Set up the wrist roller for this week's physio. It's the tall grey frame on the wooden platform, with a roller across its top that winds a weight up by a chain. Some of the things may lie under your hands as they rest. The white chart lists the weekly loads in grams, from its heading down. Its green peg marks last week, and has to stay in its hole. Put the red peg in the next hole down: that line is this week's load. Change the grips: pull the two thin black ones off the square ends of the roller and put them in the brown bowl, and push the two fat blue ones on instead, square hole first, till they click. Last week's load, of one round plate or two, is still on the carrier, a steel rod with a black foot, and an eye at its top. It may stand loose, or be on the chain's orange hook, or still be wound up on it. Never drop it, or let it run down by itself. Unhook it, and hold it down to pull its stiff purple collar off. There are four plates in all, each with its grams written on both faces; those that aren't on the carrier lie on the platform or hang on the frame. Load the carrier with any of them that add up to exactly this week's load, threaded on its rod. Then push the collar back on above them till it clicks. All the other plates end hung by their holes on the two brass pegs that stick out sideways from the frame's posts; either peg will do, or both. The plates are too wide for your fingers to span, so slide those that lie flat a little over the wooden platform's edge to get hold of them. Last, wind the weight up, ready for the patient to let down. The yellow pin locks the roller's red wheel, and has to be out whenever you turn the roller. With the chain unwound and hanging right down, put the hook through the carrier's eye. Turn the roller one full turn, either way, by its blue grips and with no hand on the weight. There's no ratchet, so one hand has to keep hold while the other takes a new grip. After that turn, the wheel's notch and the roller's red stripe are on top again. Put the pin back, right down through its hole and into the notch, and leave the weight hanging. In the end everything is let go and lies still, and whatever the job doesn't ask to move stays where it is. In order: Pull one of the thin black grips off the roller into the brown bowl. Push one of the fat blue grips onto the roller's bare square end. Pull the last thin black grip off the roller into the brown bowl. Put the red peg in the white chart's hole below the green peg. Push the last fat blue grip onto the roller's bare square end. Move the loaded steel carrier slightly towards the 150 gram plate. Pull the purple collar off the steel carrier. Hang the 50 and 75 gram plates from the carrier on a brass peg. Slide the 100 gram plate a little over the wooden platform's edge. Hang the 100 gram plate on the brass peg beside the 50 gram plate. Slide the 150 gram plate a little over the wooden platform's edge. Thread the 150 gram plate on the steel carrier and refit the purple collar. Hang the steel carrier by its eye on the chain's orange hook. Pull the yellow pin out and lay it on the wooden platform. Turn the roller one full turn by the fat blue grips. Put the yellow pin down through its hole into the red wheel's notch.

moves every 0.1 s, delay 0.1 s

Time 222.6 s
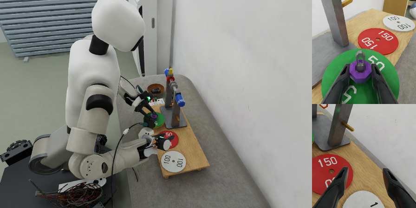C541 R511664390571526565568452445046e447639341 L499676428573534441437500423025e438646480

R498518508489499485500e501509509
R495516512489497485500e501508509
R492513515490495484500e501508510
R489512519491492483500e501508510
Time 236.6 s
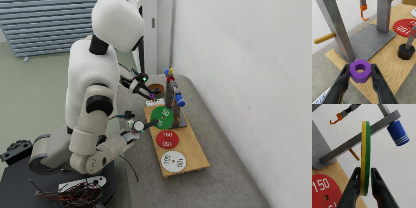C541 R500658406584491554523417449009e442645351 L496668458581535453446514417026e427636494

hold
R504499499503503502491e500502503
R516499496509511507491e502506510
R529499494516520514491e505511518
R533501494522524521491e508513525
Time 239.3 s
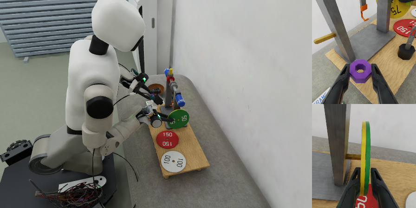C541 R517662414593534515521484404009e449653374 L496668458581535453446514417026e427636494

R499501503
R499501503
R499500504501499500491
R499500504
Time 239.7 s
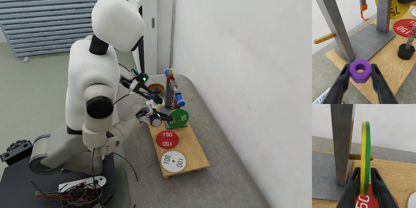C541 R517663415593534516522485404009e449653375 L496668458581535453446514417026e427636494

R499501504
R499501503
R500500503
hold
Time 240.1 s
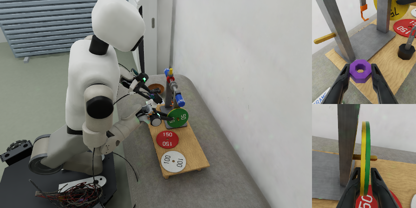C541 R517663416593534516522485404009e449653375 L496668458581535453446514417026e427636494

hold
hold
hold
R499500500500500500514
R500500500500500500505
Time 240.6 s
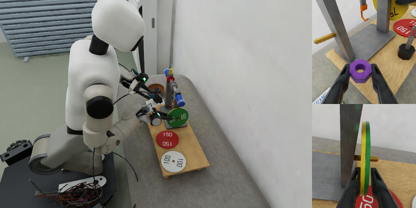C541 R517663416593534516522485404011e450653376 L496668458581535453446514417026e427636494

hold
hold
hold
hold
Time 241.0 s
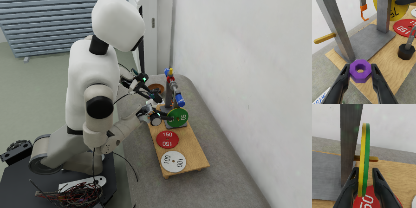C541 R517663416593534516522485404014e449653375 L496668458581535453446514417026e427636494

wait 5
R492498498e497500494
R478492495e492499485
R475491495e491498483
R487496498e496499491
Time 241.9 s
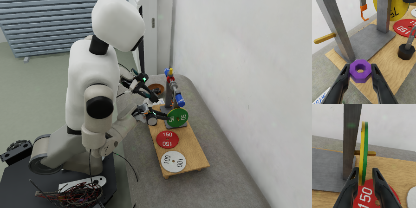C541 R510660415593534516522485404014e448653372 L496668458581535453446514417026e427636494

R497499500
hold
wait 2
R500499498497498496500e499499496
R500498493488491488500e496498487
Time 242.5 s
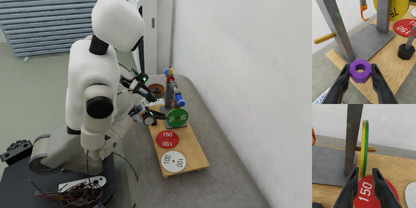C541 R510660415593532517523483404014e446652369 L496668458581535453446514417026e427636494

R498499491479483482500e493495478
R493502492476478481500e492493475
R489505495478477485500e493492477
R490506497485484492500e496494484
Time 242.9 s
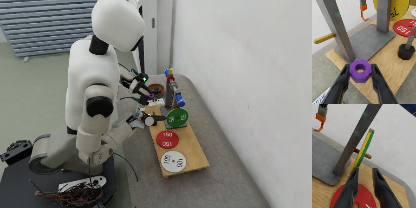C541 R507660413591516538541446426014e444650362 L496668458581535453446514417026e427636494

R496503499494494497500e499498494
hold
hold
hold
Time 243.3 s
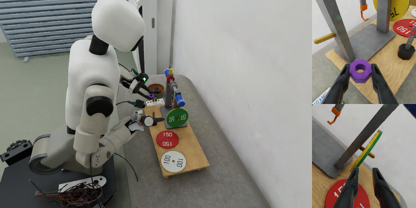C541 R506661412589516542543442431014e444649358 L496668458581535453446514417026e427636494

hold
R501501500498498498500e501500498
R503502500492492494500e506499494
R506505498484484489500e512497487
R508510496477477486500e518494482
R509516490471473486500e522491478
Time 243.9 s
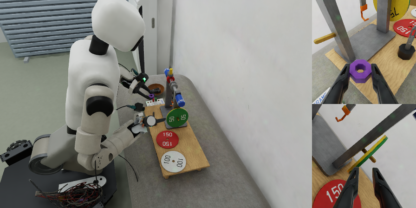C541 R508663412579515559547423457014e448647354 L496668458581535453446514417026e427636494

R511521481466472489500e525488477
R513525471464473493500e526484477
R516524460464476498500e525482478
R518519451465482502500e523480480
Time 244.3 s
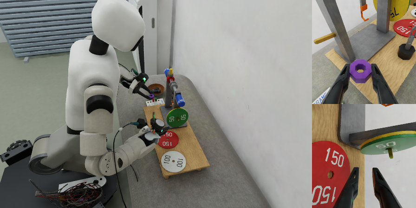C541 R512674401553545572544413522014e458642345 L496668458581535453446514417026e427636494

R519512448468489504500e520479482
R517505452473493505500e516481486
R513499461481497505500e511485490
R508498476489500503500e506491494
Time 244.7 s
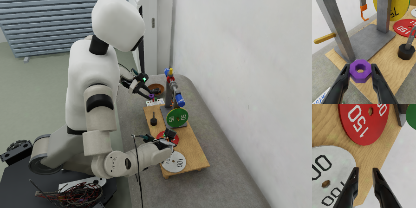C541 R518677381540574554546433559014e464635339 L496668458581535453446514417026e427636494

R504499491496500501500e503496498
hold
hold
hold
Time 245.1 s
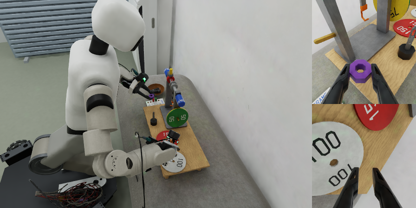C541 R519677378539577551547436561014e466633338 L496668458581535453446514417026e427636494

hold
R500500500500500500531
R500500500500500500531
R500500500500500500518
hold
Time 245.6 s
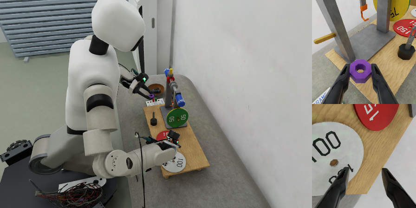C541 R519677379539577551547436561044e466633338 L496668458581535453446514417026e427636494

hold
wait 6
R500505499e500502501
R499514498e499505504
R498516498e499505504
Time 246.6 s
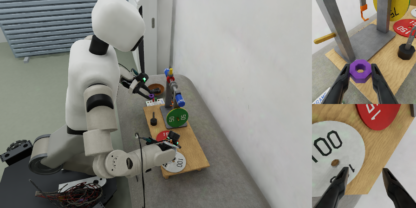C541 R519679378539577551546436561045e466634338 L496668458581535453446514417026e427636494

R499508500e500503502
hold
hold
hold
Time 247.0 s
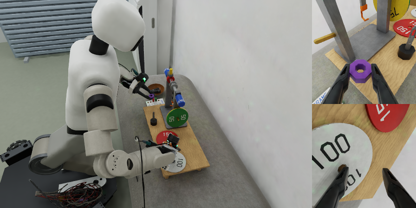C541 R519681378539577551547436561045e465633338 L496668458581535453446514417026e427636494

hold
R494501497e497496496
R480501494499500499500e491487487
R468502492e487480482
R471503494500499502500e490483486
R484503497500499503500e496492494
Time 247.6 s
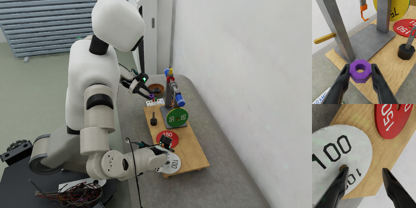C541 R510681376541576551545435561044e462629334 L496668458581535453446514417026e427636494

R494503499
R497502499
R497502499
R497502499
R497502499
R498502499
R498502499
R498502499
R498502499
R498502499
R498502499
R498502499
R498502499
R499497499e500497498
R500488500e501492496
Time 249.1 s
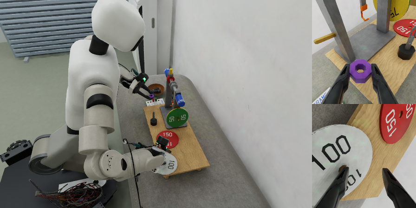C541 R509681375539577551546436561044e462627333 L496668458581535453446514417026e427636494

R501484501e502490495
R501492500e501494497
hold
hold
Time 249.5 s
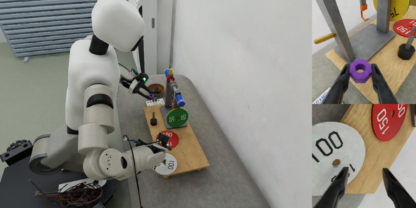C541 R509677376539577551546436561045e462625332 L496668458581535453446514417026e427636494

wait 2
R500499502502501500500e498502501
R502497506509502499500e494507503
R503495510517503497500e488514506
R504493508523505494500e481519509
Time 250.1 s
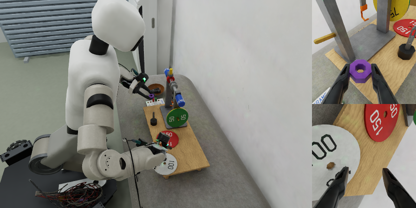C541 R510676378542568560546427551045e459629333 L496668458581535453446514417026e427636494

R503492503525507492500e475522512
R499493493524508491500e470522515
R493495483522510489500e466519518
R486500475517512488500e464516520
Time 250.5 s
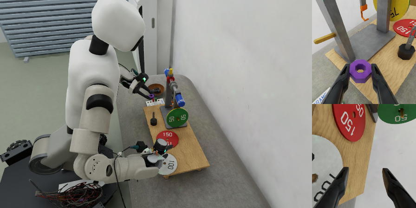C541 R510672376558535574535408516045e448636339 L496668458581535453446514417026e427636494

R478505470511513489500e465511521
R472507470506512491500e467507521
R470508474503510493500e472504519
R474508480500509495500e479501515
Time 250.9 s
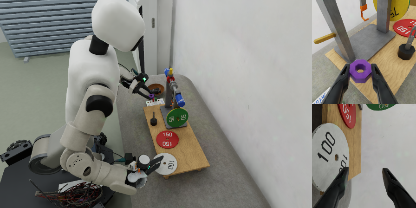C541 R499674365573516566521402500045e436640347 L496668458581535453446514417026e427636494

R483506489499506498500e487500509
R493503496e495500504
R498501499
hold
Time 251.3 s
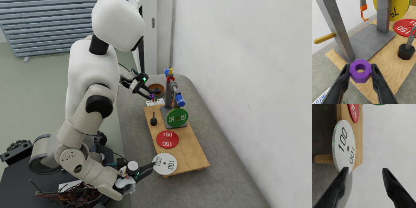C541 R495675362577515562520402500045e432641351 L496668458581535453446514417026e427636494

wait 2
R500504498498502497500e501504506
R499514498495506492500e503513521
R497522503495509490500e505519533
R496520508498507494500e506515528
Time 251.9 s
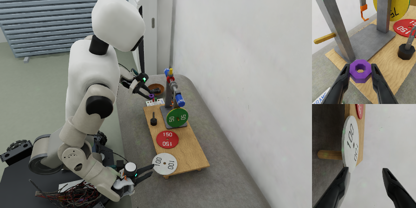C541 R494681362582512556510401506045e432644356 L496668458581535453446514417026e427636494

R499509506500503498500e503506513
hold
hold
hold
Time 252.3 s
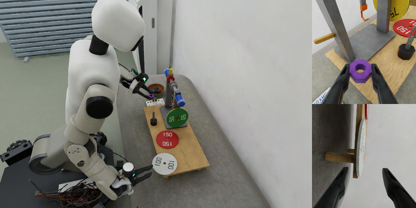C541 R494683363583510554509401506045e435647362 L496668458581535453446514417026e427636494

hold
R508500505e503502502
R523499514e511506505
R527498516e513507506
R514498509e507503503
R503499502
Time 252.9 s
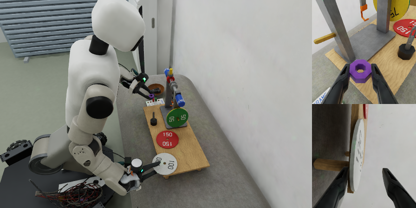C541 R502683368584510554509401506045e437649363 L496668458581535453446514417026e427636494

hold
hold
hold
R500500500500500500460
R500500500500500500460
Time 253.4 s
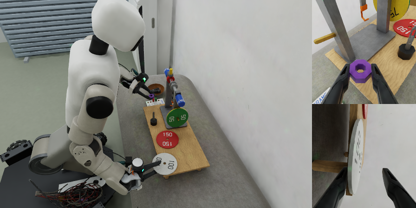C541 R502683368584510554509401506030e438649363 L496668458581535453446514417026e427636494

R500500500500500500470
R500500500500500500490
hold
hold
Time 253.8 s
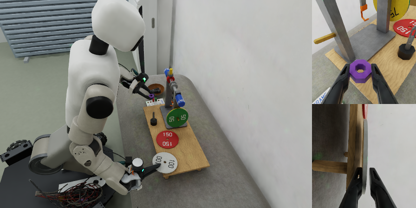C541 R502682368584510554509401506005e437648363 L496668458581535453446514417026e427636494

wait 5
R500496500e497499500
R500485500e491497501
R500477500e486495501
R499481500e489495500
R499492500e495498500
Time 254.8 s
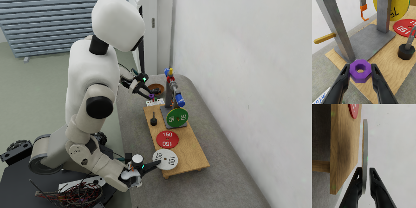C541 R502675368583510554509401506005e434648363 L496668458581535453446514417026e427636494

hold
hold
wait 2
R502498502501501499496e500500501
R507493506506502497496e502501501
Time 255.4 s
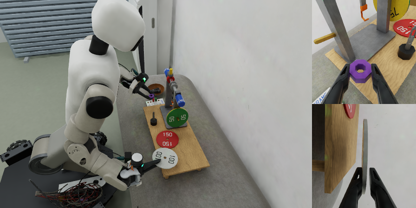C541 R502675368584510553508400505005e434647363 L496668458581535453446514417026e427636494

R512487512512503495496e504502502
R517481516516505493496e506503502
R520477519521507493496e507504503
R521475521526507494496e509504503
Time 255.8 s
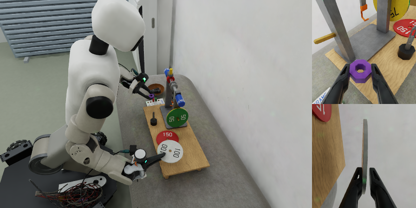C541 R509667374589490545499402481005e436648364 L496668458581535453446514417026e427636494

R521476523529507497496e510504503
R519479523532506501496e511504504
R516484524533505505496e511504504
R513491527533503510496e511504504
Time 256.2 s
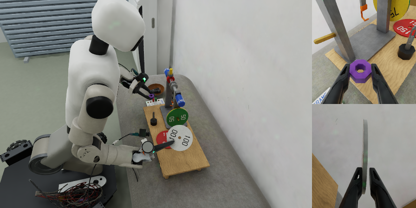C541 R517659383593474525495422438005e440650366 L496668458581535453446514417026e427636494

R510496530532501514496e510504505
R507501532529499516496e510503505
R502505534526496518496e510503504
R498508534522494519496e508502503
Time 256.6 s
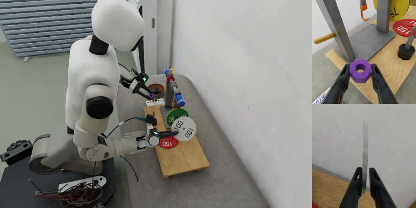C541 R520660396598488516510458410005e443651367 L496668458581535453446514417026e427636494

R495509532518493518496e507502503
R494508528513493515496e506501502
R494506522509494511496e505501501
R496502514505497507496e503501501
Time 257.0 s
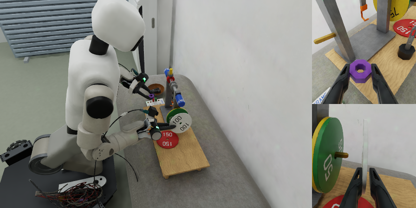C541 R518664407597507524525483405005e446652368 L496668458581535453446514417026e427636494

R498500505502499502496e501500500
hold
hold
hold
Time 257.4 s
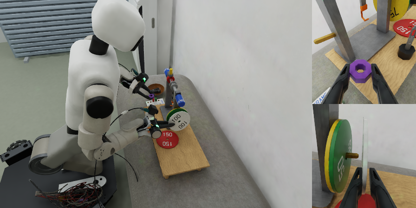C541 R518664409596508525526485405005e446652368 L496668458581535453446514417026e427636494

hold
R500501502
R500501504
R500500505
R499500505
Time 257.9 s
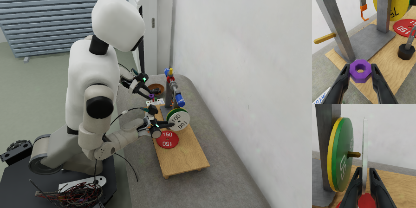C541 R518664410596508525526485405005e446652369 L496668458581535453446514417026e427636494

R499499504
R500499504
R500500504499500500496
R500500503
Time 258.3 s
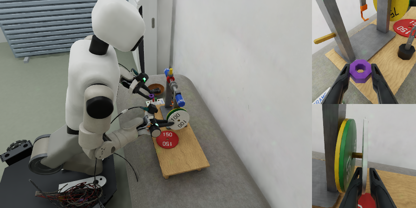C541 R517664411596508525526485405005e447652370 L496668458581535453446514417026e427636494

R500501503
R500501503
R500501504
R499501504
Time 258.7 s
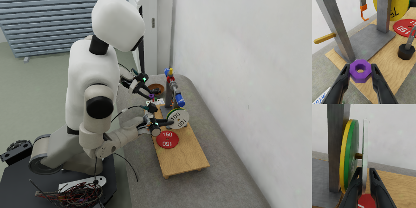C541 R517664413596508525526485405005e447652371 L496668458581535453446514417026e427636494

R499501503
R500501503
R500501503499499500496
R500501502
